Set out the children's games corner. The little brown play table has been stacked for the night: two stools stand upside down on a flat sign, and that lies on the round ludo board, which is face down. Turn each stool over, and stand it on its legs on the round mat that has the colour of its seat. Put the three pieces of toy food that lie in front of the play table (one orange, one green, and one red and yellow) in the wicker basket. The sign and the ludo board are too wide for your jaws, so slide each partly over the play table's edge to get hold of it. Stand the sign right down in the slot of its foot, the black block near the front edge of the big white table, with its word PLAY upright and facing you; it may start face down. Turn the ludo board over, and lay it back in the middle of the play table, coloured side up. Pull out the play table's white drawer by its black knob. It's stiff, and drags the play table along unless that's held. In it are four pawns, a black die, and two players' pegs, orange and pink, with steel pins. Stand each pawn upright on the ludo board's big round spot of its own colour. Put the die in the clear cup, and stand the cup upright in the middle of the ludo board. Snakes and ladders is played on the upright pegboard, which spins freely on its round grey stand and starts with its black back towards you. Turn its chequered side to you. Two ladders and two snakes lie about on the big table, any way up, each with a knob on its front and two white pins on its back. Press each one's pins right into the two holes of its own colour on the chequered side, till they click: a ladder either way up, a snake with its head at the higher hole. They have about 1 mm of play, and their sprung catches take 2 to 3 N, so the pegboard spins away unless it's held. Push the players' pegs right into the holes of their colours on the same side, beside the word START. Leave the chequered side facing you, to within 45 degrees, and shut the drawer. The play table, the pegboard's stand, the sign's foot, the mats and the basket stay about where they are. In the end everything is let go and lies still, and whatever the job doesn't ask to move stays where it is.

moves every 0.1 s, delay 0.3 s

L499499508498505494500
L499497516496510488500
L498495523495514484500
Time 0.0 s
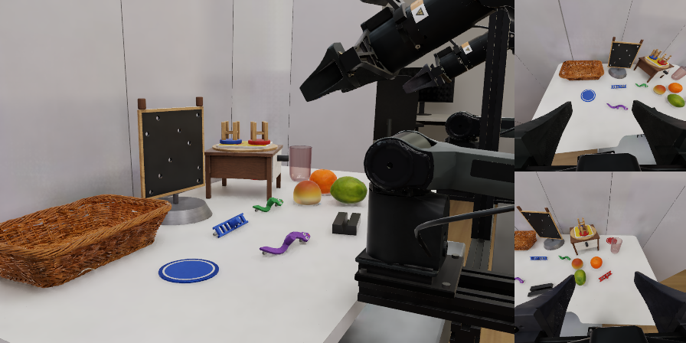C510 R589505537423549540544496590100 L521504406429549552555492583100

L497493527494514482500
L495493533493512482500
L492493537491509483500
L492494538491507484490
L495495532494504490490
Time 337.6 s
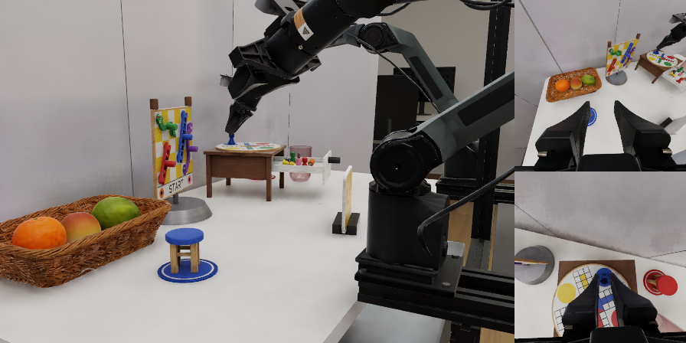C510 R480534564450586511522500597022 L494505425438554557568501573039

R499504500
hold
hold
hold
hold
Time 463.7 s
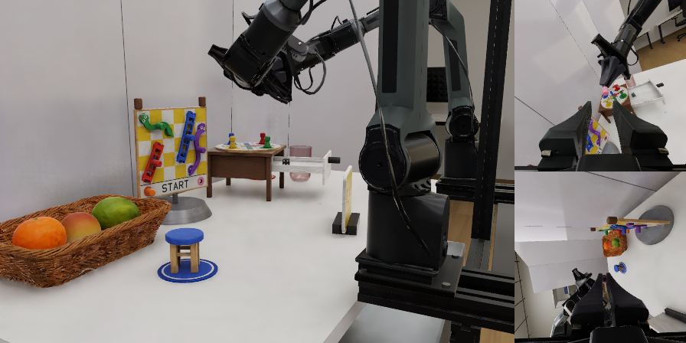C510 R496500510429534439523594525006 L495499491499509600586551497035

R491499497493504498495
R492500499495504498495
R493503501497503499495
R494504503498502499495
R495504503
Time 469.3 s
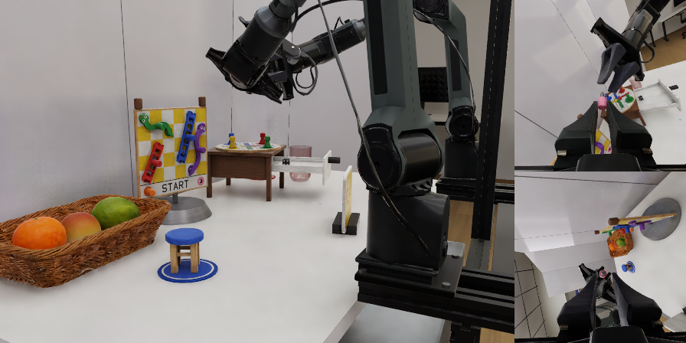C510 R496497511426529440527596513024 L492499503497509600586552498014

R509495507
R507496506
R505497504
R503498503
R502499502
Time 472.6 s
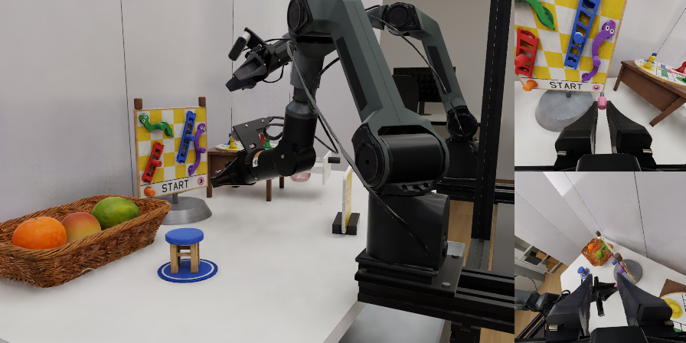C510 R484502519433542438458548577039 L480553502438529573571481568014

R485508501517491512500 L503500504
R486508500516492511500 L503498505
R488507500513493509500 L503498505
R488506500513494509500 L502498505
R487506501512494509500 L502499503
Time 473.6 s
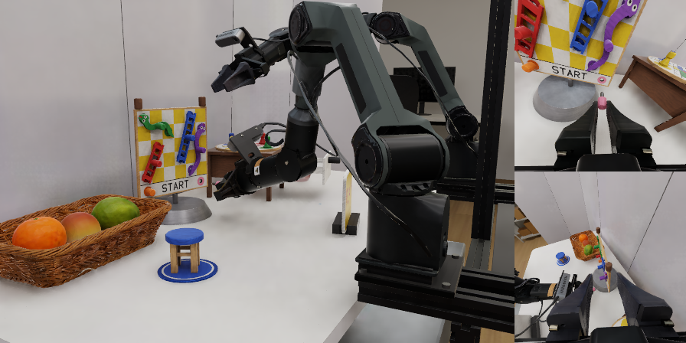C510 R477505521435548441435504576039 L479557503434533568563474573014

R494503499
R495503499
R496502499
R497501499
R498500500
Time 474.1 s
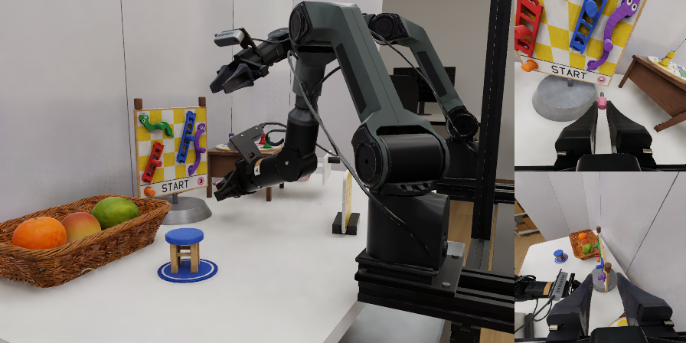C510 R476505521435548441433501575039 L479558503435533568563474573014

hold
hold
hold
hold
R493504496
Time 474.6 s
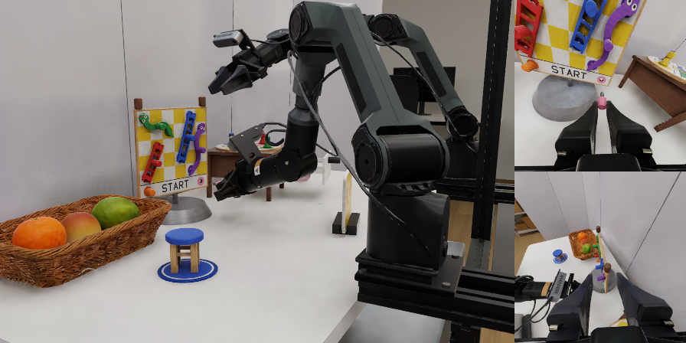C510 R476506520435548442433500575039 L479558503435533568563474573014

R486507492
R482510489
R482511489
R485510491
R487508493
R492505496
R496502499
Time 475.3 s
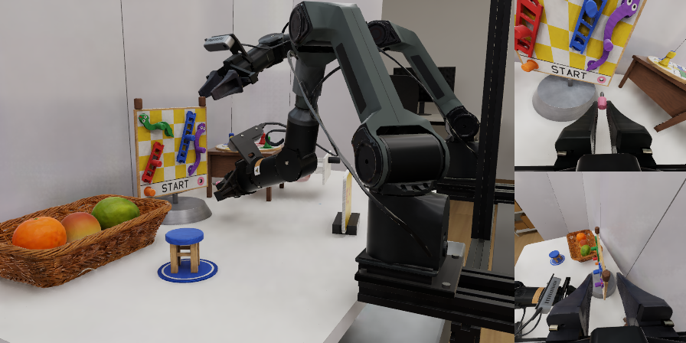C510 R470509517435548441433499574039 L479558503435533568563474573014

hold
hold
R501500500500501499487
R501500500500501499487
R501500500500500499493
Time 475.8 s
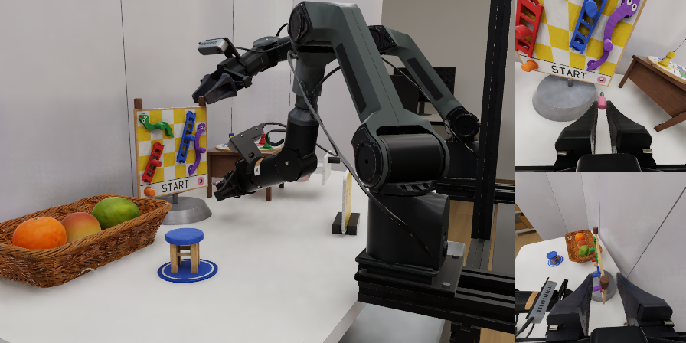C510 R467511516435548441433499574039 L479558503435533568563474573014

hold
hold
hold
hold
hold
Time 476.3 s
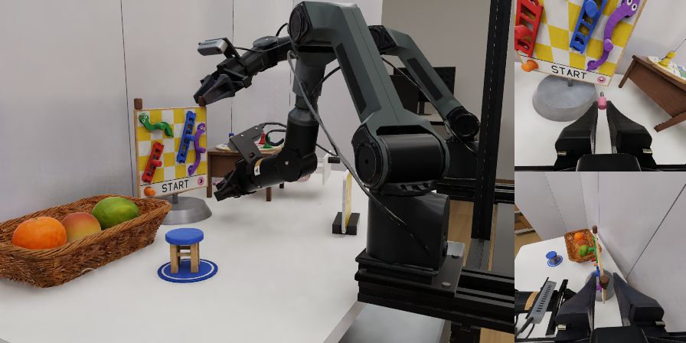C510 R467511516435549442434499575027 L479558503435533568563474573014

hold
hold
hold
R500500500500500500493
R500500500500500500493
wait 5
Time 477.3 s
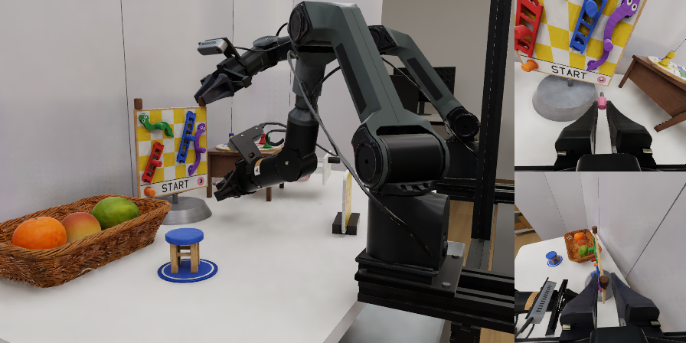C510 R467511516434549442434499575021 L479558503435533568563474573014

hold
hold
hold
hold
R500500500500500500495
R500500500500500500495
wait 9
R500500500500500500483 L495499504
R500500500500500500483 L492499508
R500500500500500500485 L490499509
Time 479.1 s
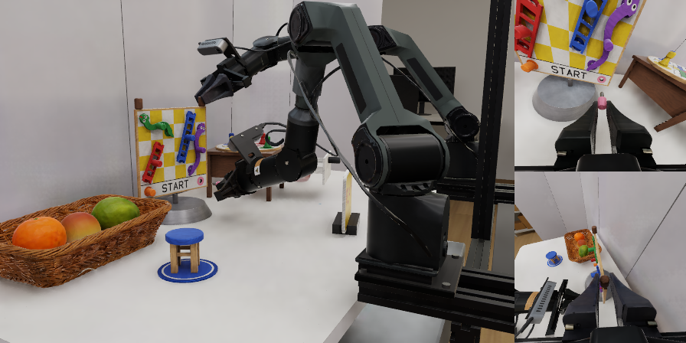C510 R467511516434549442434499575017 L479558503435533568563474573014

R500500500500500500485 L491500506
R500500500500500500485 L491501503
L490501503
L490501503
L490501504
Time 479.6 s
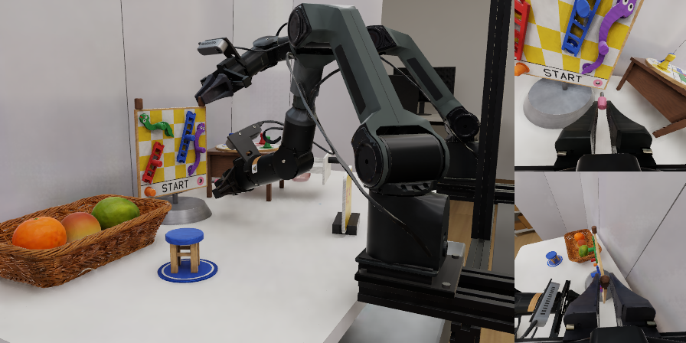C510 R467511516434549442434499575016 L478557506435533568563473573014

L491501503
L494501501
R500501500 L496501500
L497500499
L497500499
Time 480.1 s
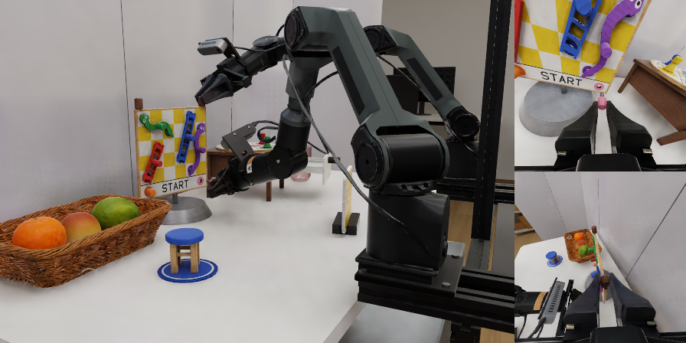C510 R467511516434549442434499575016 L475557508435533568562473573014

L497500499
L498500500
hold
hold
hold
hold
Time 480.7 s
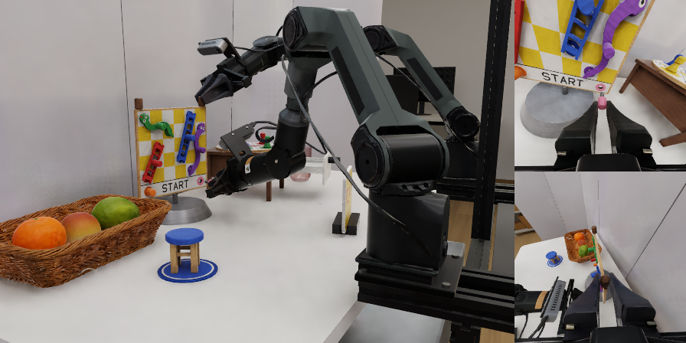C510 R467511516434549442434499575016 L474557508434534568562473574014

hold
L497501500500499501490
L495501500
L494501501499500502490
L494500501
L495499502
L496499503
L498500503
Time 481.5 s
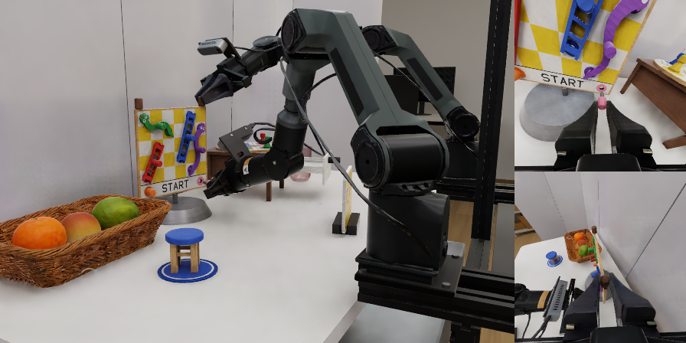C510 R467511516434549442434499575016 L473558508434533567563475574014

L499500501
hold
hold
hold
L499500501
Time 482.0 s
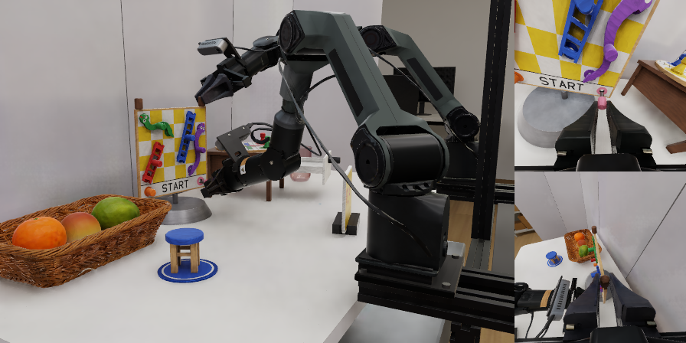C510 R467511516434549442434500575016 L472558509434533567563475574014

L498500502
L498499502
L497499502
L498500502
L497500502
L498500502
L498500502
L498500502
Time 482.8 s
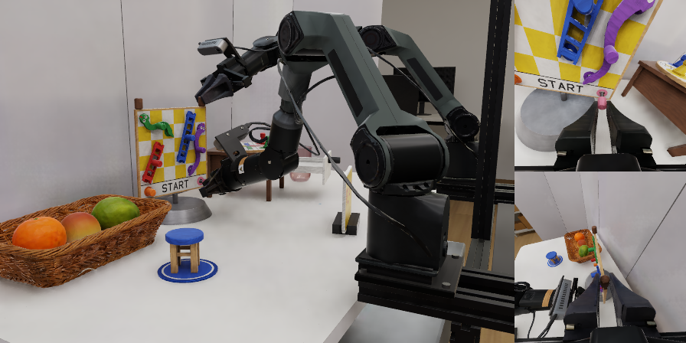C510 R467511516434549442434500575016 L471558510434533567563475574014

hold
hold
hold
hold
L499500501
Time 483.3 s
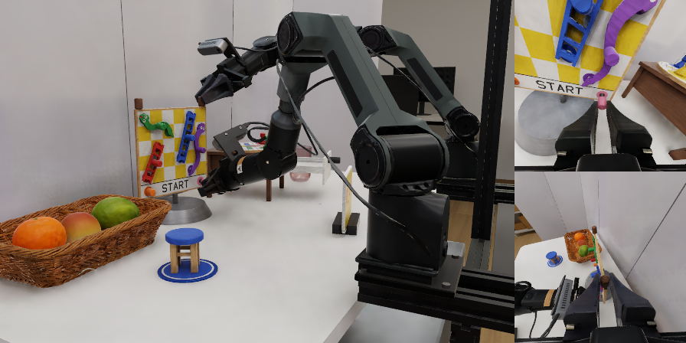C510 R467511516434548442434500575016 L470558510434533567563475574014

L497500503
L496500504
L495500504
L495500504
L496500504
L497501503
L498501502
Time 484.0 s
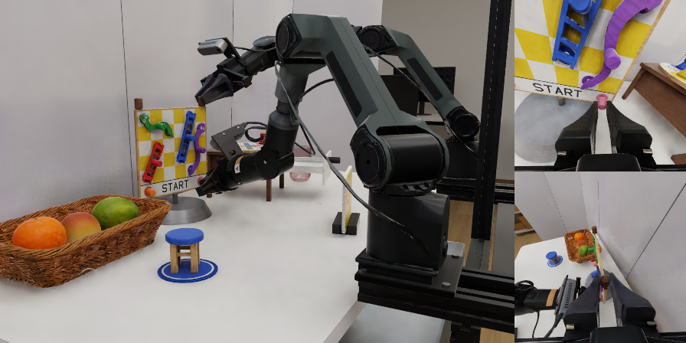C510 R467511516434548442434500575016 L469558512434533567563475574014

L499500502
R502501499
R502500499 L499500501
R501500499 L499501501
R501500499
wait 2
R501500499
R501500499
hold
R501500499
R501500499 L499500501500500500507
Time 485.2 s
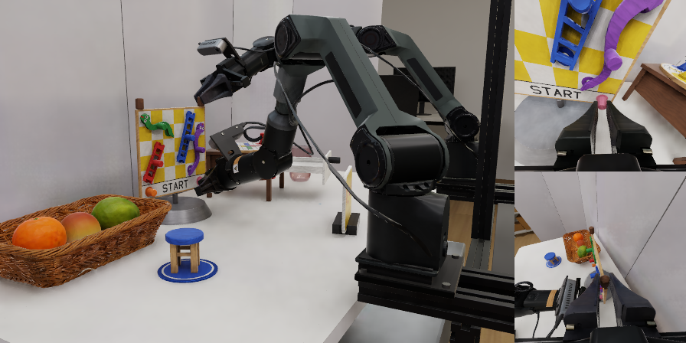C510 R466511516434548443435500576016 L468558512434533567563475574014

hold
hold
hold
hold
L499500501501500500514
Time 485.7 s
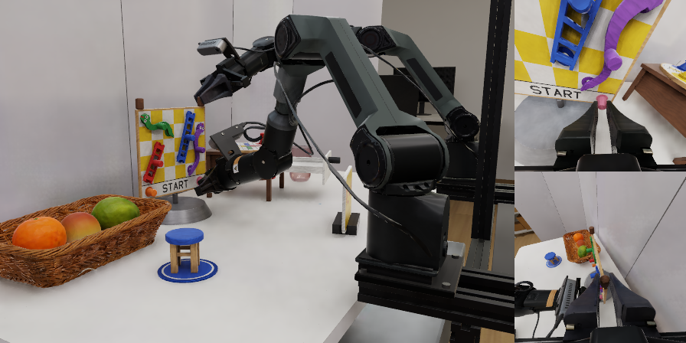C510 R466511516434548443434500576016 L468558512434533567563475574014

hold
L499500500500500500494
R497500502 L500499500500500500487
R497500502 L500499500501499500493
R497500502
R497500502
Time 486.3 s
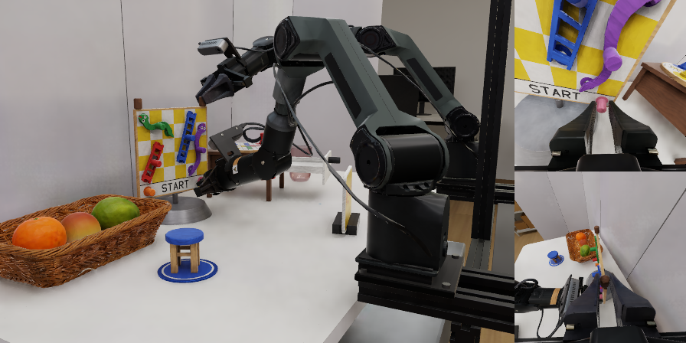C510 R467511515435548441432500574016 L468558513434533568563476573018

R497500502
R498500501
hold
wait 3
L499499499500500500515
L499499499500500500515
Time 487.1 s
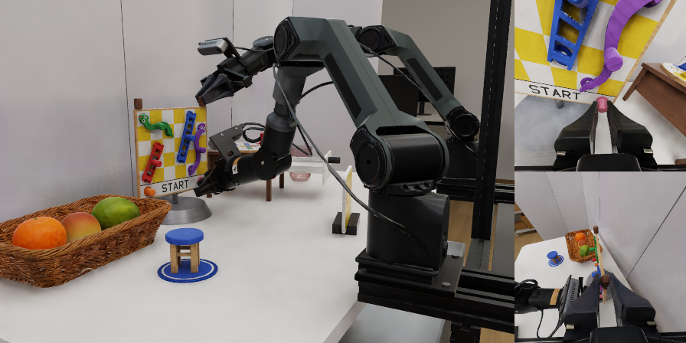C510 R467511516435548441433500574016 L468558513434533568563476574015

L500500500500500500508
hold
hold
hold
R500500500500500500525
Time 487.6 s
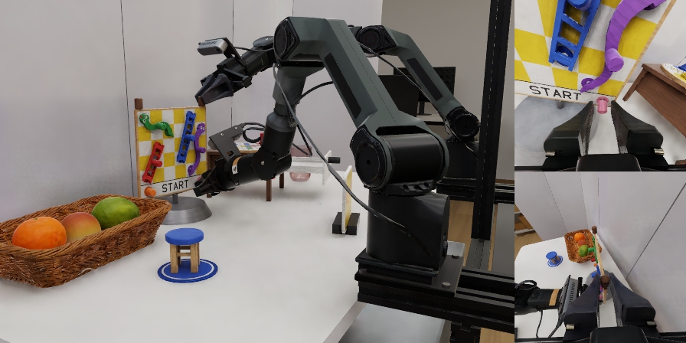C510 R467511516435548442434500575016 L467558513434532567563475574029

R500500500500500500525
R500500500500500500519
R499497502
R499497503
R499497503
R499497503
R499498503 L508499493
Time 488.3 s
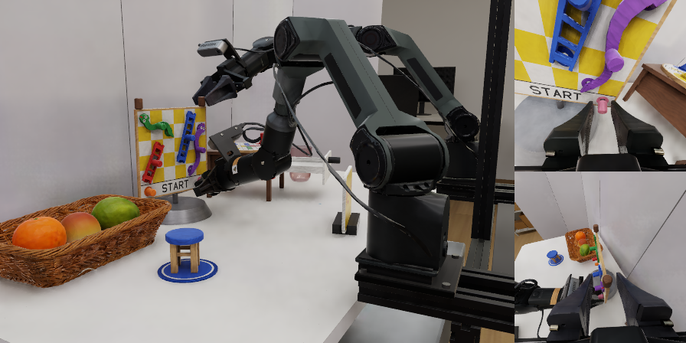C510 R467512515435549442433500574039 L467558513434532567563475574029

R499498503 L515498487
R499497502 L521496482
R500498501 L524492482
R507490506 L517492489
R514482512 L509493495
R522480518500501499500 L504494499
R527482524501502497500 L503495499
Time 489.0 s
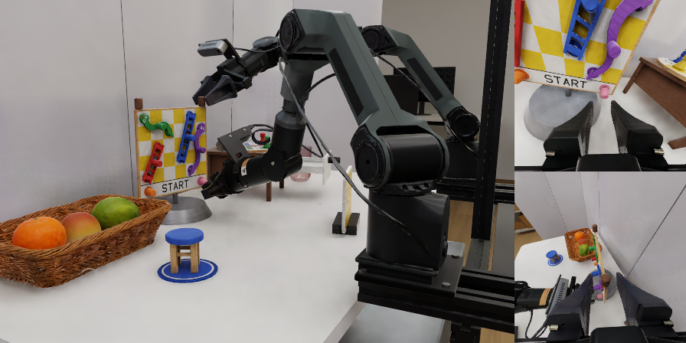C510 R467512516435549442433500575039 L473558507434534567563477574029

R530494528502504495500 L503495499
R531504530503505493500 L503497500
R527509525503504493500 L502498500
R526513525503505492500
R527515526503505491500
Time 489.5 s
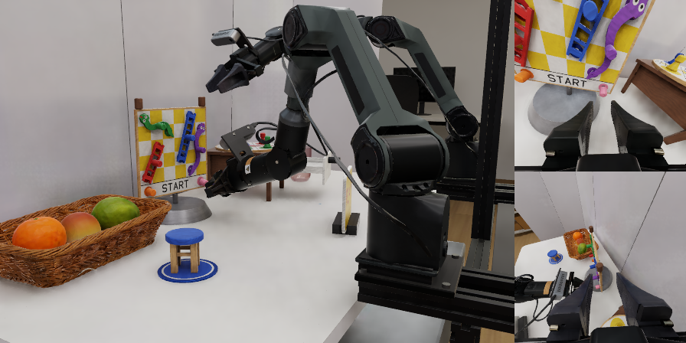C510 R475506526433551446437500578039 L474557506434533567563476574029

R529517529504506490500
R521512520503504493500
R522512521503505493540
R524514524503505493540
R528516528504506491540
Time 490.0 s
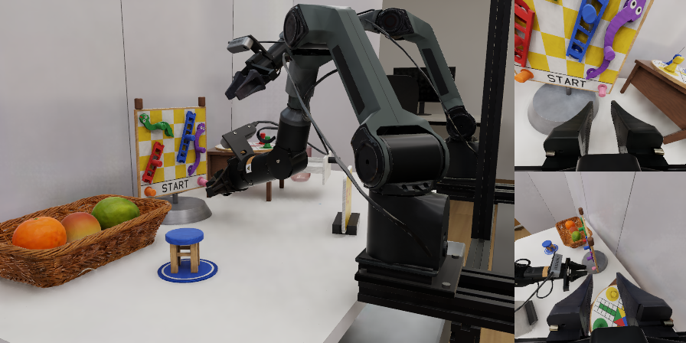C510 R485510538434559454445503583039 L475556506434532567563476574029

R521512521503504493526
R522512522503505493514
R524514524503506492500
R528516528504507491500
R522512521503505493500
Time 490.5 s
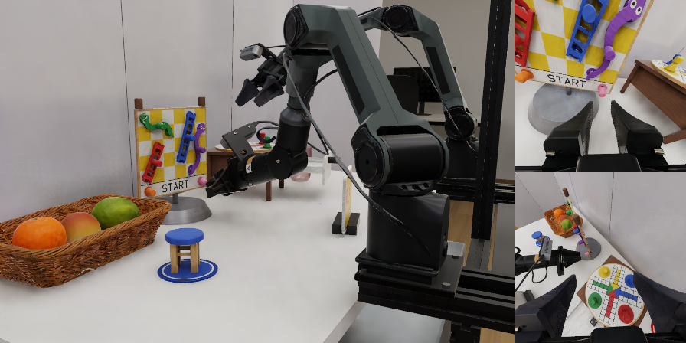C510 R493515548436566462453505588097 L475556506434532567563476574029

R523512522503504493500
R525514524503505492500
R528516528504506491500
R522512521503505493500
R523512521503505493500
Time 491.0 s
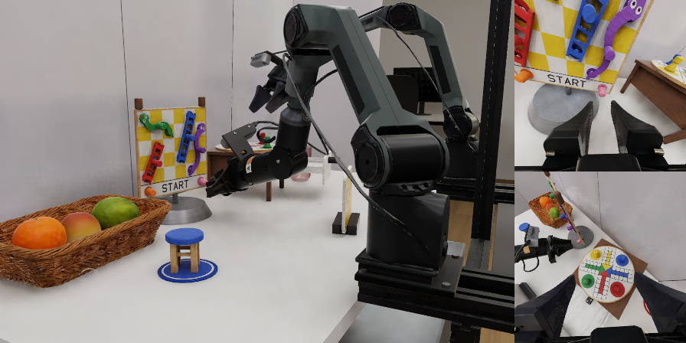C510 R500520557439573469460505591099 L475556506434532567563476574029

R525513524503505492500
R529516528504506491500
R523512521503505493500
R523513521503505493500
R525513523503506492500
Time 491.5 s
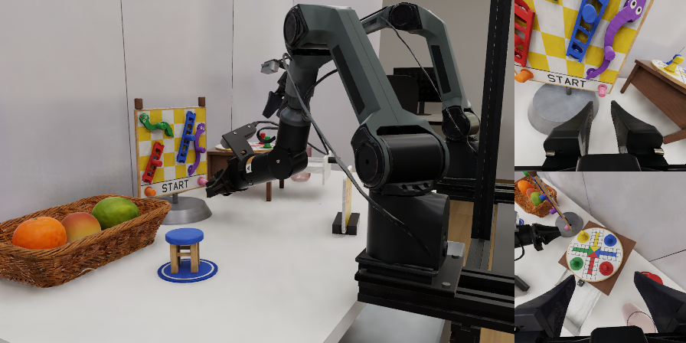C510 R510525569444580478469505595099 L475556506434532567563476574029

R528515528503507491500
R522512522502505493500
R522513522503505493500
R525516524503505491500
R527518527503506490500
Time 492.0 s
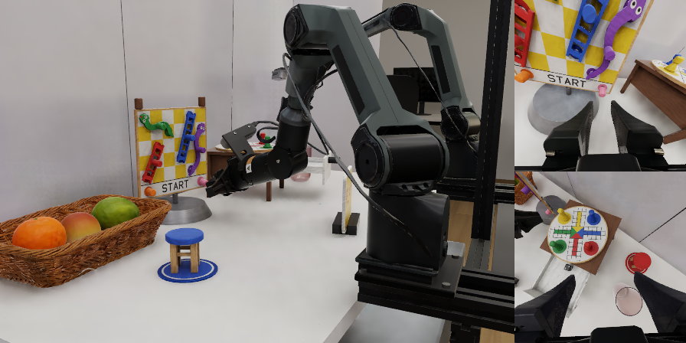C510 R519530579450585486478503598099 L475556506434532567563476574029

R522517522502505492500
R519515519501504493500
R516512516501504494500
R515511515502503494500
R514510514501503495500
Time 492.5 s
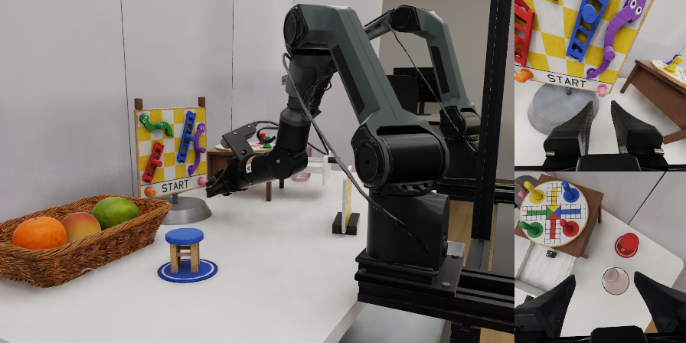C510 R527534589456590493486501599099 L475556506434532567563476574029

R511510512501502495500
R509509509501502496500
R509508507501501496500
R509507507501501496500
R508508508501501496500
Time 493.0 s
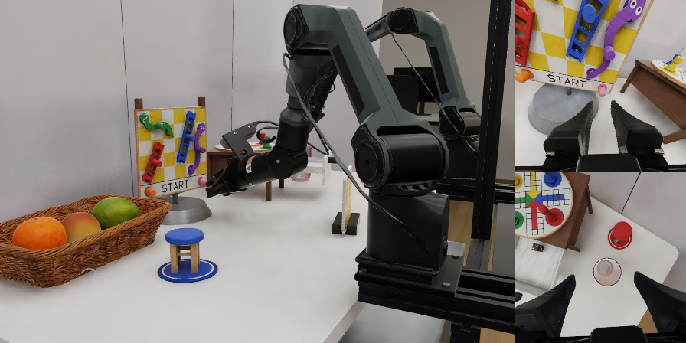C510 R532536594460592496491500600099 L475556506434532567563476574029

R508508508501502497500
R506507506
R505505504
R503505502
R503505501
